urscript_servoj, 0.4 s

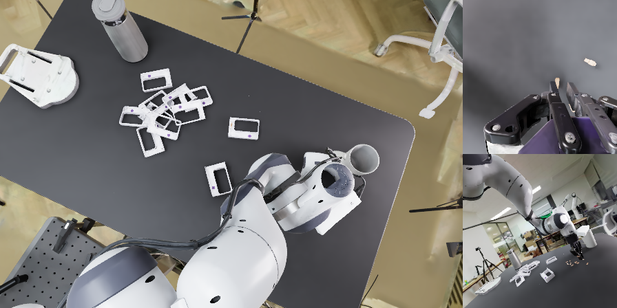R joints -33 41 4 -105 -3 145 -93, 558 -311 23, 0 1 -100, -91 41 1, 19. Camera 400 -163 964, 18 9 -98, 47 -88 0
servoj([-0.5795, 0.7125, 0.0754, -1.8296, -0.0579, 2.5250, -1.6286])
rq_move(198)

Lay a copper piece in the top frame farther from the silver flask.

servoj([-0.5758, 0.7242, 0.0744, -1.8243, -0.0753, 2.5411, -1.5998])
